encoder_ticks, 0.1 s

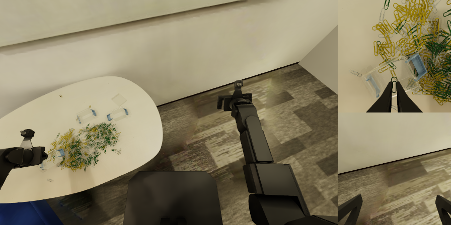R joints -5 9 -1 -85 1 1 35, 602 -280 136, 82 -10 -56, -1 -99 16, 99. L joints -22 -42 18 77 40 -10 -57, 327 575 71, 21 12 -97, 20 -98 -8, 6. Torso joints 80. Base. Camera 220 26 659, 49 0 -87, 0 -100 0
1988,2147,2038,1079,2056,2058,2446,99,1799,1565,2252,2921,2506,1936,1399,6,80,0,0,2048

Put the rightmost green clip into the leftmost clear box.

1988,2147,2038,1079,2056,2058,2446,99,1799,1565,2252,2913,2506,1933,1402,4,80,0,0,2048
